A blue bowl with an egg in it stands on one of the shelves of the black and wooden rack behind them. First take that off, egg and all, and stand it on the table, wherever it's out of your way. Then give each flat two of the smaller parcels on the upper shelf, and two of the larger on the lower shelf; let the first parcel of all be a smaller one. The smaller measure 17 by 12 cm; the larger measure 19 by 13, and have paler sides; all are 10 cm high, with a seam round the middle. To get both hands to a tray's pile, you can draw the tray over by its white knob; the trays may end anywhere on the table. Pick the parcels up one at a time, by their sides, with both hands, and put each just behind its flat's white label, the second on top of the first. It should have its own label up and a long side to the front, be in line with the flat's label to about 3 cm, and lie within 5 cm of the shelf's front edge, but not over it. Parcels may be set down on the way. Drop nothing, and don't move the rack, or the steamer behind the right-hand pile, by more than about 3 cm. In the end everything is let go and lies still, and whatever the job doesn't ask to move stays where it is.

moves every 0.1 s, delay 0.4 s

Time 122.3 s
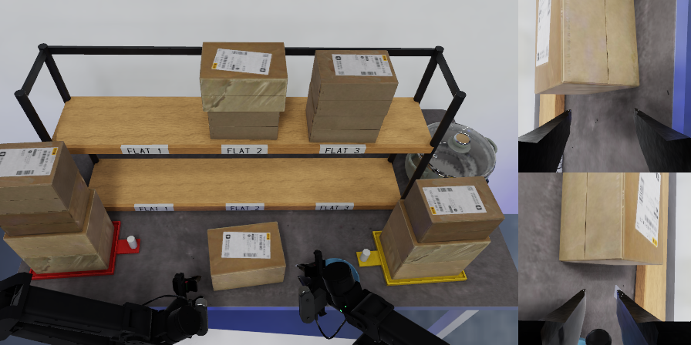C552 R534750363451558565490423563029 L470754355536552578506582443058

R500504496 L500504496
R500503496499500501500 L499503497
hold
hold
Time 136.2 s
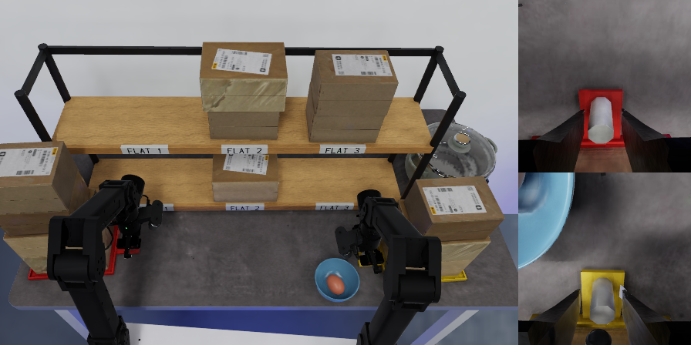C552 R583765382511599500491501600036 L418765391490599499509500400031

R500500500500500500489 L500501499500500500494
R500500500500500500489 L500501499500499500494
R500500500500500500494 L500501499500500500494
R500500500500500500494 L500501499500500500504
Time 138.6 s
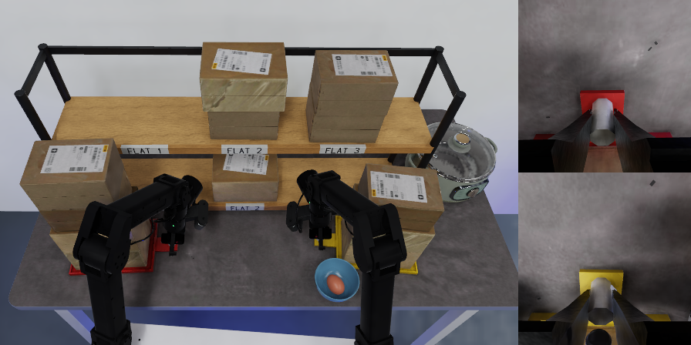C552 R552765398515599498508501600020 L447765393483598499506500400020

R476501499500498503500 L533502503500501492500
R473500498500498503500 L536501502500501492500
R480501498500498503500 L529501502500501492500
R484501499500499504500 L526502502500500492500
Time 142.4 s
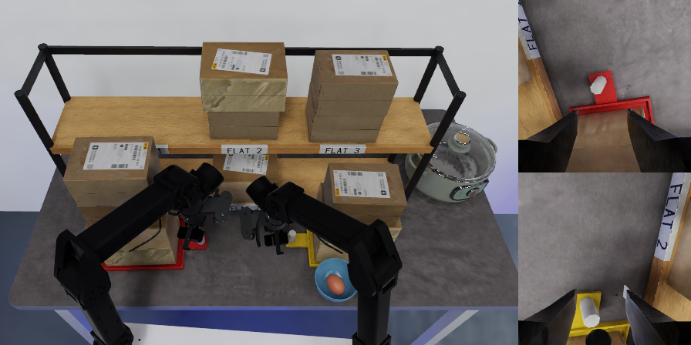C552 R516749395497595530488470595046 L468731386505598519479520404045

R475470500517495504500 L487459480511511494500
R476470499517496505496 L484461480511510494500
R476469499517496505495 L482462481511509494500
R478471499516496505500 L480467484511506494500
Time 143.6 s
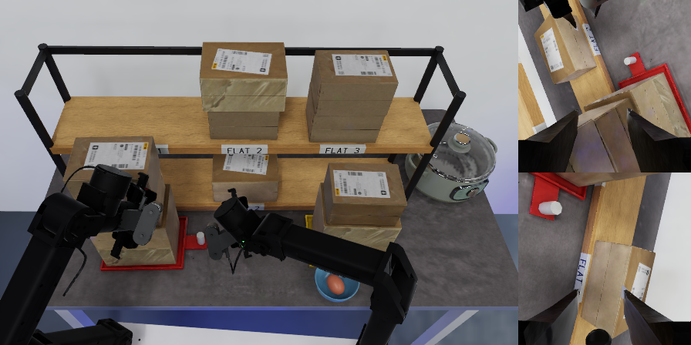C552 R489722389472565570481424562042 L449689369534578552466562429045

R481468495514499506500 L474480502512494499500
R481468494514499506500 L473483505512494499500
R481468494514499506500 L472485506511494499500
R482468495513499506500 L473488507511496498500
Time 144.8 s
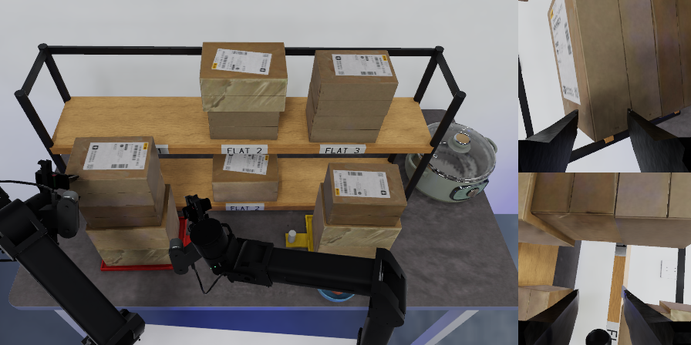C552 R467696379453524585490403522042 L411672375522549585491587452045

R493481495506501505500 L490508508504506494500
R495482496506502504500 L495508507503506495500
R496484497505502503500 L500508506503506495500
R497486497504501503500 L501507506502505496500
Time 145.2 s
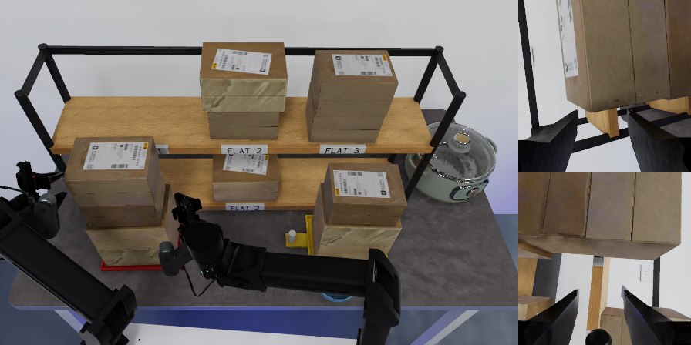C552 R462689377451514586494401512042 L403674378528541587495591459045

R499487498504502504500 L501506505502504496500
R500489499503502503500 L501504503502503497500
R500490499503502503500 L502504503502503497500
R500489499503502503500 L503505504501504497500
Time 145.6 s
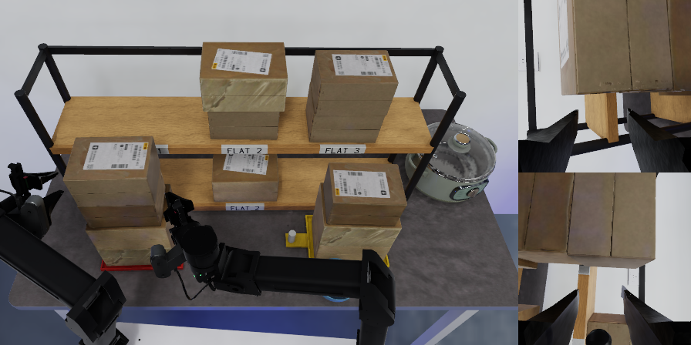C552 R458685375449507586496400506042 L400677381536535586498593463045

R499489499503502503500 L502506504501504496500
R500491499502501503500 L502504502501503497500
R502494501501502503500 L504502500
R503495501501502502500 L504500499
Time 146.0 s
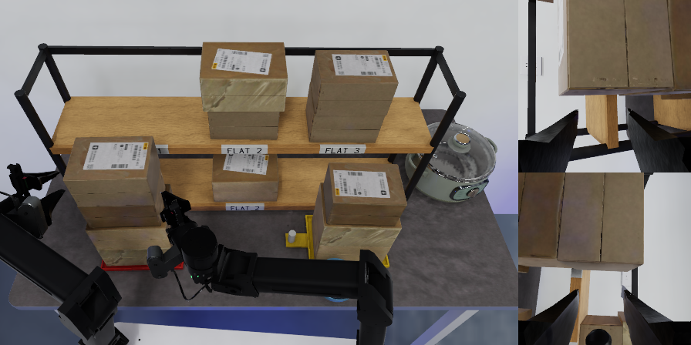C552 R457682374449503586498400503042 L399679383541532585499594465045

R503496501 L503500499
R503496501 L503500499
R503496501 L503500499
R503497501 L503500499
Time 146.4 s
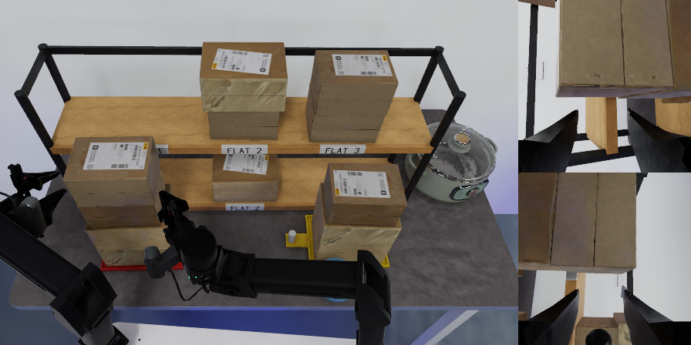C552 R456681373449501586499400501042 L399681384544530584500594467045

R502498501
hold
hold
hold
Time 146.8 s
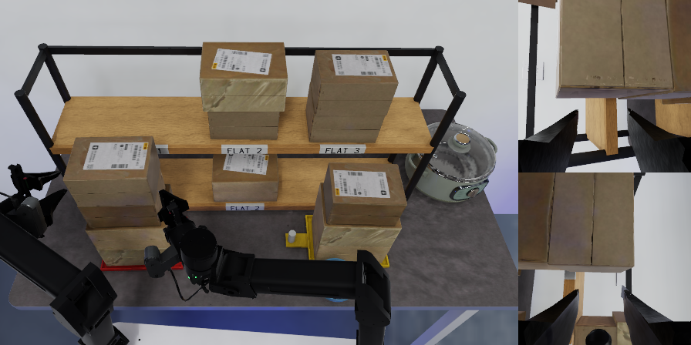C552 R456680373450500586500400500042 L400681384545530584500594467045

R498499507
R495499513 L502500500
R491500521 L503500500
R488502525 L503499501
R487502524 L503500501
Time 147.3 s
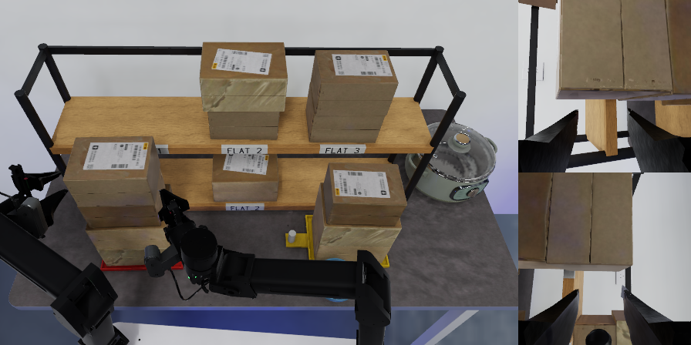C552 R456680374450500587500400500042 L400681384545530584501594466045

R488502521 L502500501
R481503508499494500500 L508498500500500499500
R475505496499491499500 L514495500501501498500
R472507486500487499500 L515491499503502496500
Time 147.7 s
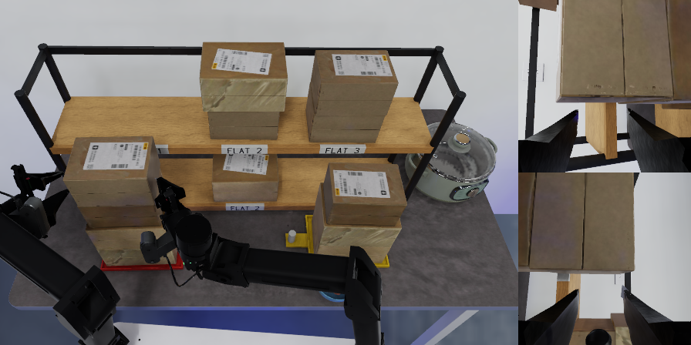C552 R454679382452499587501400500042 L402680384545529584501594466045

R471509481500484499500 L515489498504504494500
R466509476500480498500 L516486497505505493500
R464510474500478498500 L517485497505505492500
R465504474500478499500 L517481498506505492500
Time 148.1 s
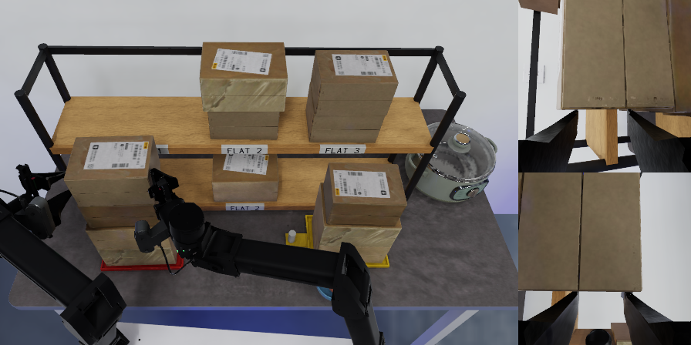C552 R450679386450499587501400500042 L404680384545529585502594466045

R467499474501479500500 L517476498507505492500
R467493473501479500500 L517470498507505493500
R467489473501479499500 L517466497507505493500
R467494473500479499500 L517472497507505492500
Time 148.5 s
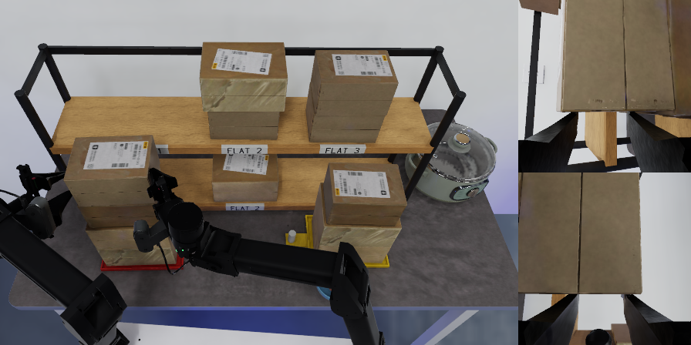C552 R449679386450499586501400500042 L404680384545529584503594466045

R466501473500480498500 L517479497507505492500
R466505473500480499500 L517482498507505492500
R467505473501480499500 L517482498507506492500
R467505473501480500500 L517482497507506493500
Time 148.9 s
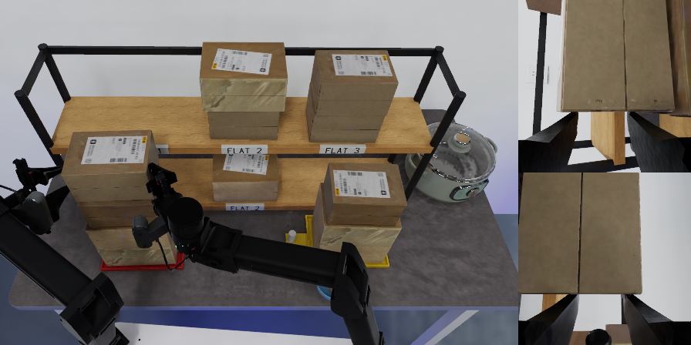C552 R449675387449499586502400499042 L404676384545529584503594466045

R467505473501480500500 L518482497507506493500
R467504473501480500500 L518481497508505493500
R467504473501480500500 L517481498508505493500
R467504472501480500500 L517481498507505493500
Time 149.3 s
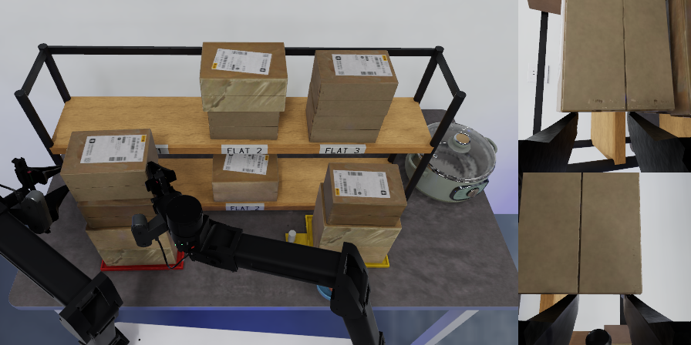C552 R449674387449499586501400500042 L404675384545529584503594466045

R467504472500480500500 L517481498507505493500
R467505472500480499500 L517482498507505493500
R467505472500480499500 L517482498507505493500
R467505472501480499500 L517482498507505493500
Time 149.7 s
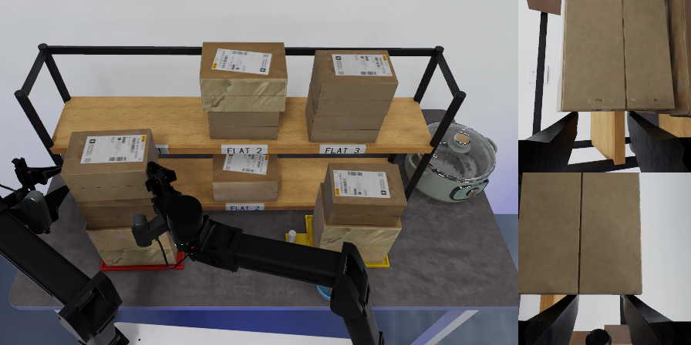C552 R449674387449499586501400500042 L404675384545529584503594466045

R467505472501480499500 L517483498507505493500
R467504480501481499500 L519480505507509492500
R466502488500482499500 L520478513508512491500
R467502497500483499500 L522477522508515491500
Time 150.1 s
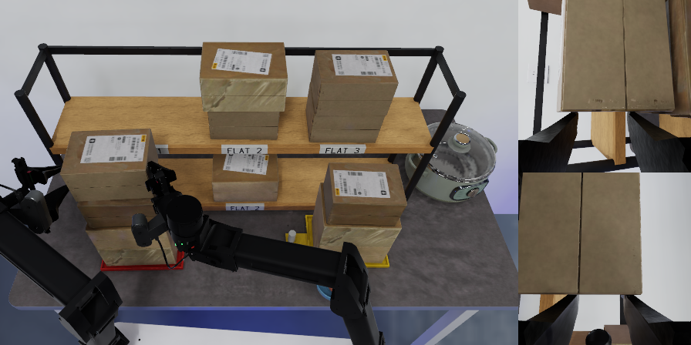C552 R449674387449499586501400500042 L404675384545529584503594466045

R467502502501483500500 L524475526508516491500
R466503504501482500500 L525476527507516491500
R464504504501481499500 L525478526506516492500
R465505504501480499500 L527480525505516492500
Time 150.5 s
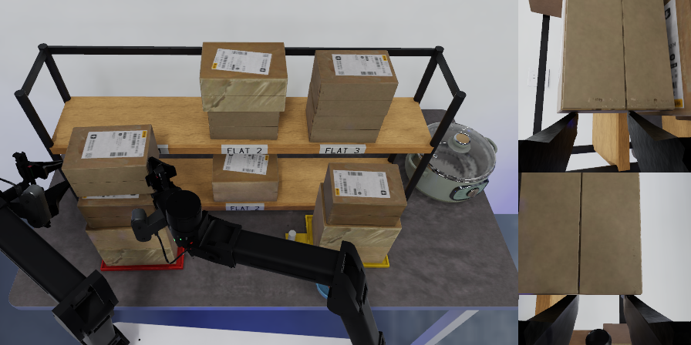C552 R449673391452499587501400500042 L405675388549528582503594466045

R465506504500480499500 L529482525505516493500
R466506505500480499500 L530483524505514494500
R466507505500479499500 L531484524505514494500
R466508506501478499500 L533485524505513495500
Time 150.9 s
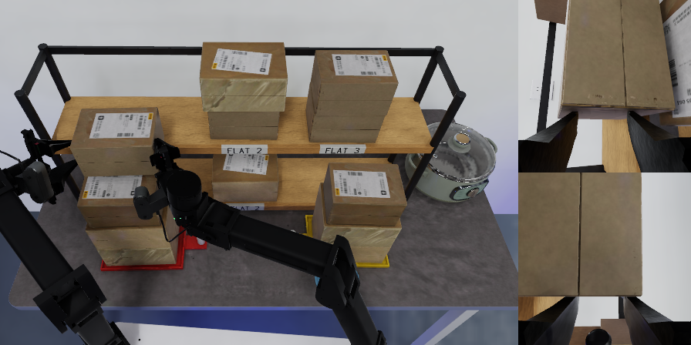C552 R451672403457498590502400499042 L406673401558525577502595468045

R466509506501478499500 L534487524504513496500
R466510506500478499500 L535489523504512496500
R465511504500478499500 L535492523504512496500
R463512499500477500500 L534493519504512497500
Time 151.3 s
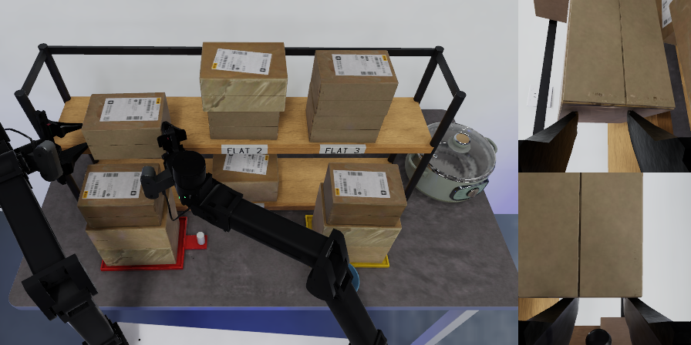C552 R454672415459498591501400499042 L409673414562525575502594467045

R462512495500477500500 L533493515505512497500
R459514484501477500500 L530496504505512497500
R457517475501477500500 L528499496505512497500
R459515474500480500500 L522499495504510498500
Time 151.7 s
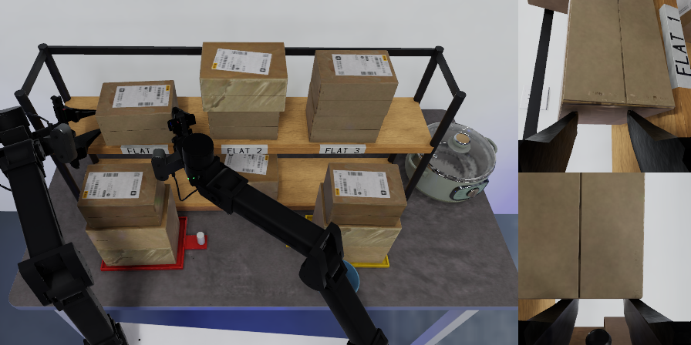C552 R457674429461499592500400499042 L413675426562526574502594466045

R463510477500482500500 L519495496504508499500
R472508482499487499500 L512498500503505500500
R479507487499491499500 L507500503502502501500
R484507490499494499500 L503501504502500502500
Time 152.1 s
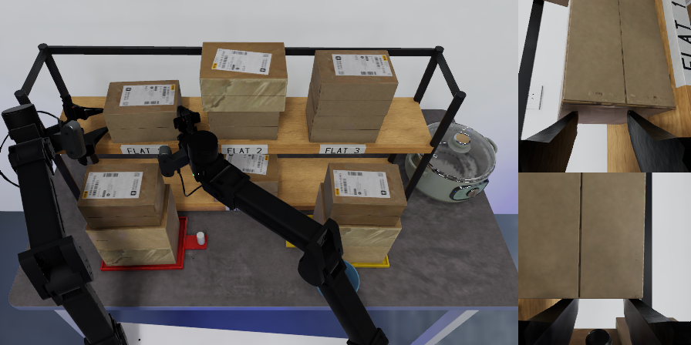C552 R459678433461498592501400499042 L414679430561526574502594465045

R484506490499494499500 L504500503
R489505492499494499500 L501500503501501501500
R492505493499495499500 L498500503501500501500
R495505494499496499500 L496501504
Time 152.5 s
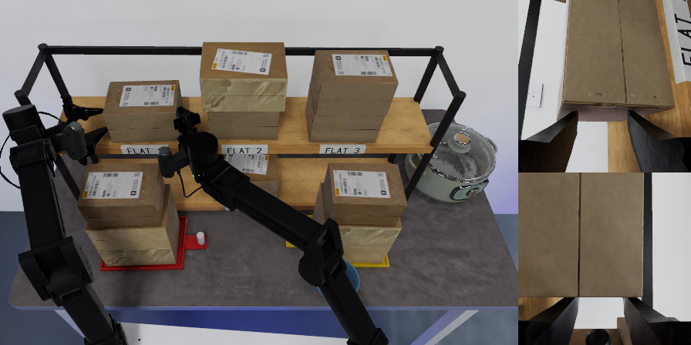C552 R458678433461498592501400498042 L413680431559527576501594466045

R497504496499497500500 L494501504501499501500
R499502498499498500500 L493501504501498502500
R502501499500500500500 L492500503501498502500
R504501501 L490500504501497503500
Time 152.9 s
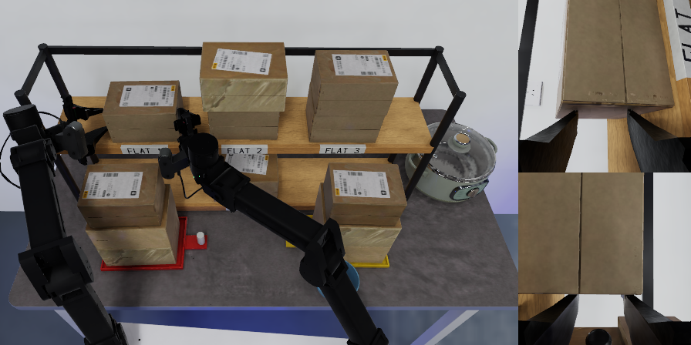C552 R459679432461499592501400499042 L413680432559527576501594466045

R504501502 L491500504501497503500
R503501502 L494500504501498502500
L495499503
L495499503
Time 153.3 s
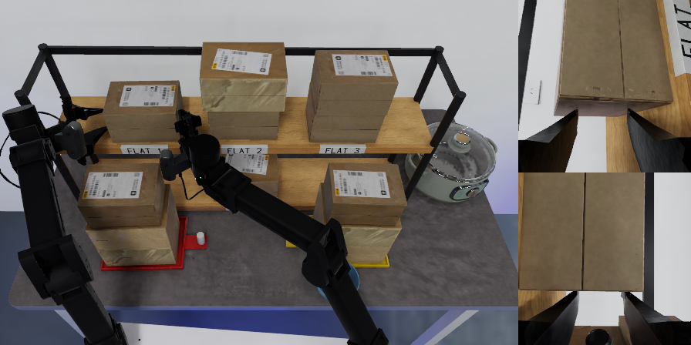C552 R459679432460499592500400499042 L412681432558528576501594466045

L496498503
L496499503
L497500502
L498499502
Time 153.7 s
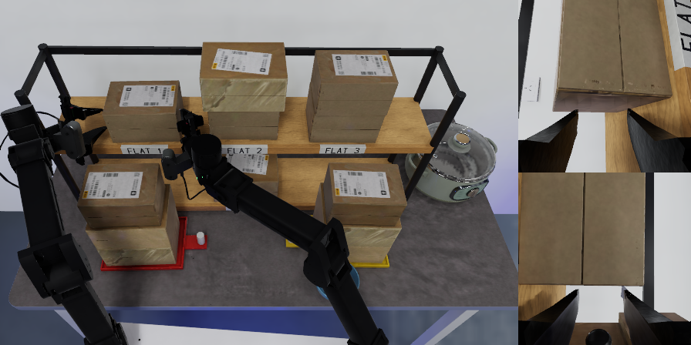C552 R460679432461499592500400499042 L411681432557528577501594465045

hold
hold
hold
hold
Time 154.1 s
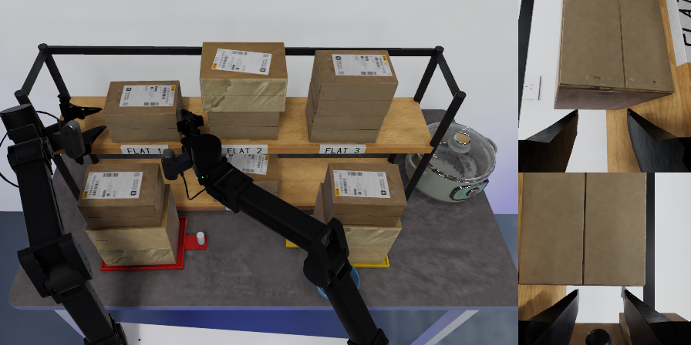C552 R460679432460499592500400499042 L410681433557528578500594466045

R502501492 L495500492501499501500
R504501484502498499500 L490500484
R503502474505496499500 L485502475501498502505
R501502469507495499500 L484505471501498501505
R496506467508494499500 L484508469501498501505
R493508467508493499500 L484510469501498501500
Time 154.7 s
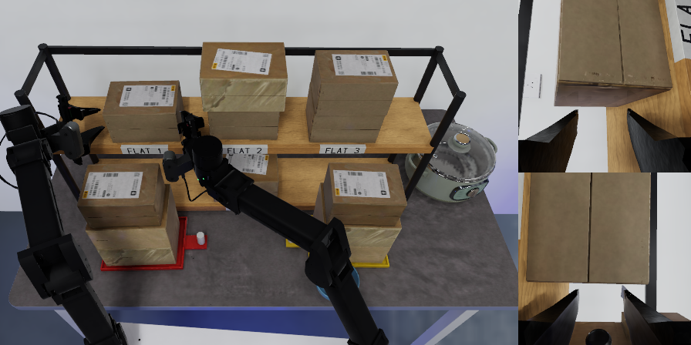C552 R461681431460500592499400499042 L408680432555528579499594467045

R492511467508493499500 L487513470501498501500
R493511467508493500500 L489515471501498501500
R493510467509493500505 L493516471
R494510467509492500505 L496517471501499500500
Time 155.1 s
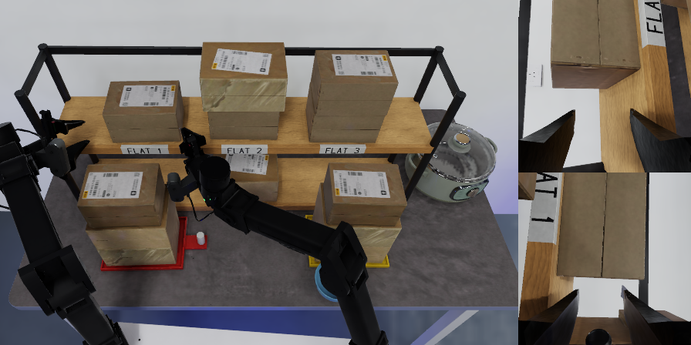C552 R461684419453494588497400492042 L401682421550528582498595468051

R495510466509492500505 L499518471501499500506
R495510466509493500500 L501518472501499500506
R495511466509493500500 L502518473501499500505
R496512467508493499500 L503518473501499499500
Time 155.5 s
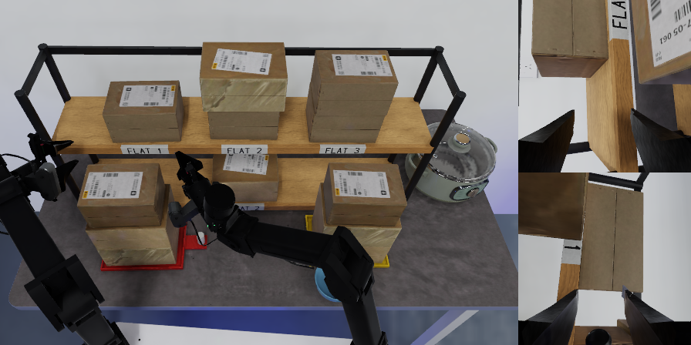C552 R459690407445487583497401483044 L396688410546529584498595469052

R497512467508493499500 L503519473501498499500
R498510469508493500500 L504517475502498499500
R499505479506495501500 L505510483
R499505483505497500500 L505508487
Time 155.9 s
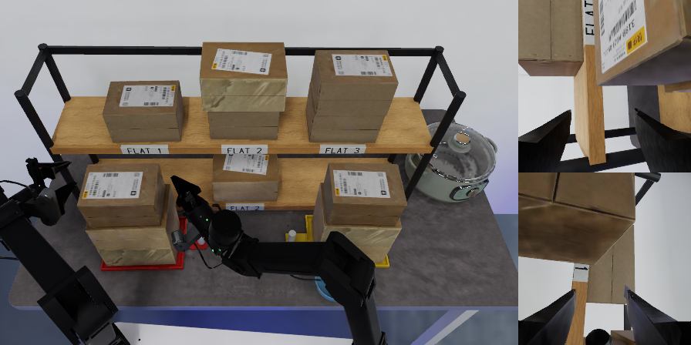C552 R457697394437480575498404473047 L396695399543528586497595470059

R499507483504497499500 L505508487502500498500
R498509482504496499500 L505509486
R499507486504497500500 L504506489502500499500
R499504491 L504504492
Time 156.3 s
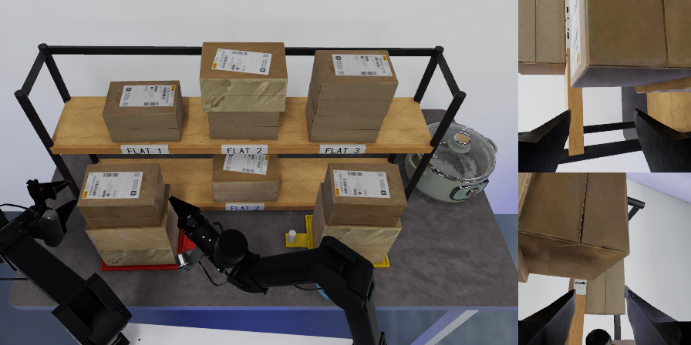C552 R457700384431474568501406465047 L396701391540527588498596471059

R499503492502499499500 L504503493501500499500
R500504493 L505503494
R500505492502498499500 L505503494501500498500
R499504492 L504503493
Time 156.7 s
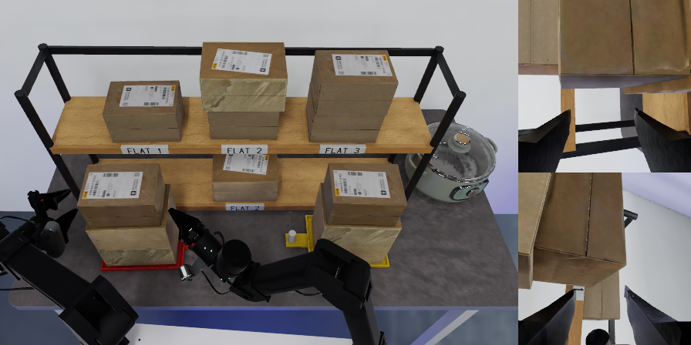C552 R457703378428472564502408461047 L397704387539526589499596473059

R499504492502498500500 L504503493
R499504493 L505503494501500498500
R499502496 L504501496
R499501498 L503499498
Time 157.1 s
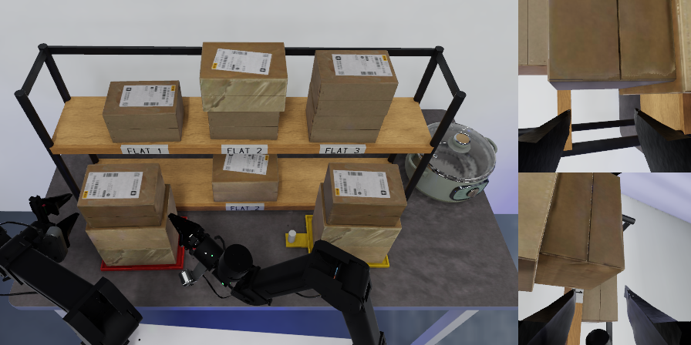C552 R457704376427471562502409459048 L397706385538525589499596473059

L503498499
L503498499
R500502500 L503499499
L503499499
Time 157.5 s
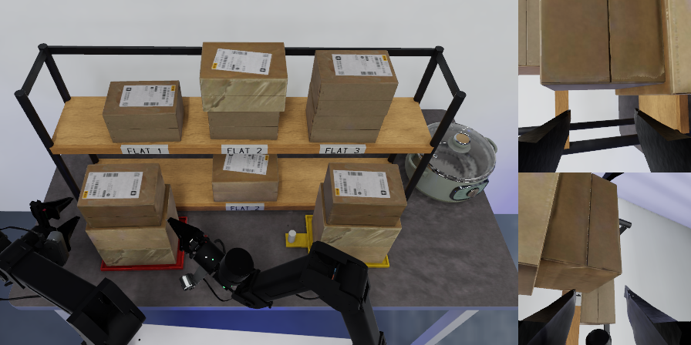C552 R457705374426470560503409458048 L397707384537525590499596474059

L503499499
hold
hold
hold
hold
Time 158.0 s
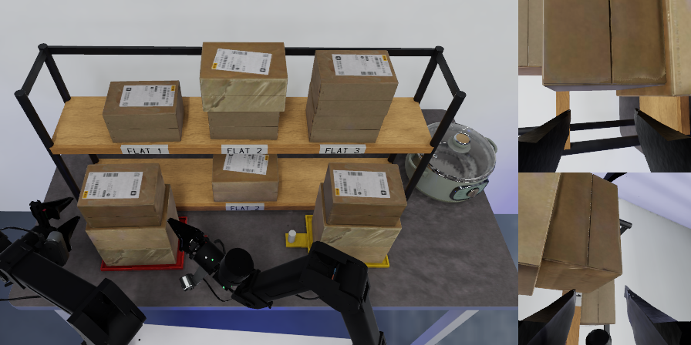C552 R456705374426470560503409458048 L398707384537524590500597474059

hold
R496500507 L501500501
R493499513 L503500501
R490499521 L504499502
R489499526 L505499502
R488500525 L504500502
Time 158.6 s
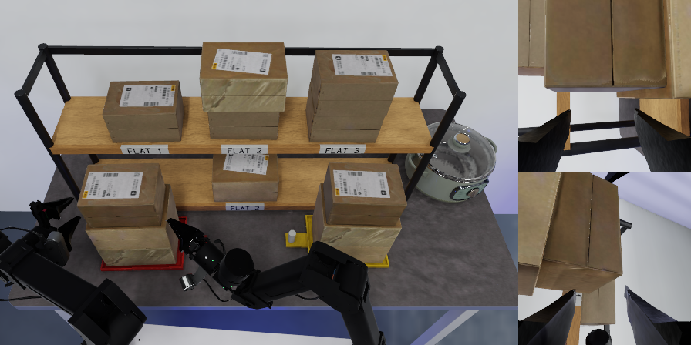C552 R456705374426470560503409458048 L398707384538524590501597474059

R488500523 L503500502
R484502508500496499500 L509498501500501499500
R481504496500494498500 L516496499501503498500
R480507485500490496500 L520493497503507496500
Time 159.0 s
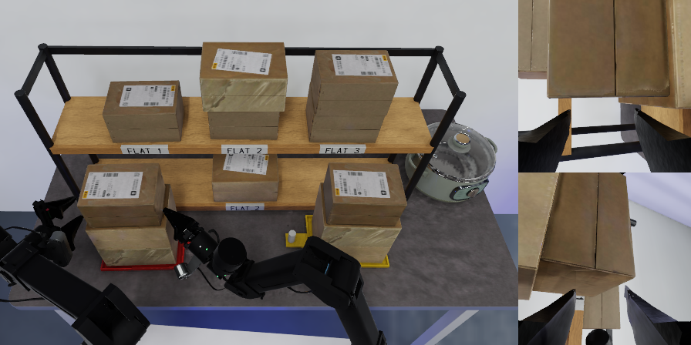C552 R453705382427469561502410457048 L400706384538523589501597475059

R480509480501488495500 L522489495505511493500
R477510475501485494500 L526486493506514491500
R479503475502485496500 L526482493507513491500
R480497475502485497500 L525478493508513492500
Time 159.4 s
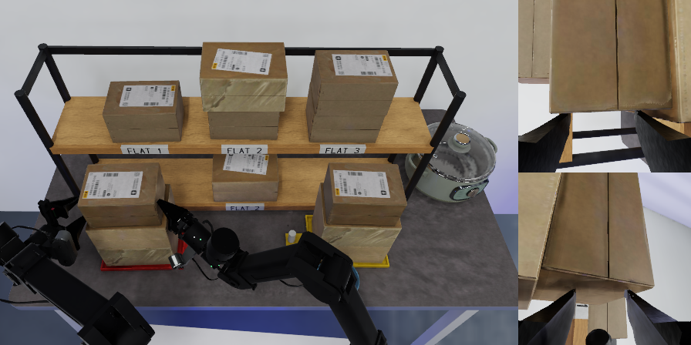C552 R449705386426470560503410457048 L403706384538523589501597475059

R479491475502485496500 L525471494508513492500
R479487474502485496500 L525466494508514493500
R479492473502485496500 L525470493508514493500
R479499473502485496500 L525478493508513492500
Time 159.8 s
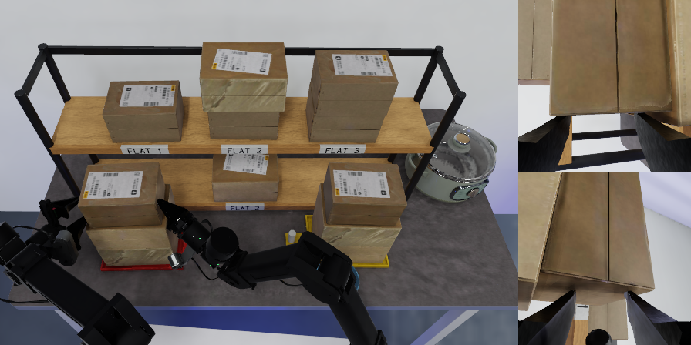C552 R448705387426470560503410457048 L404705384539523589502597474059

R479503473503485496500 L524482493509513492500
R479503473503485496500 L524482494509513493500
R479503473503485496500 L524482494509513493500
R479503473503485496500 L524482494509513493500
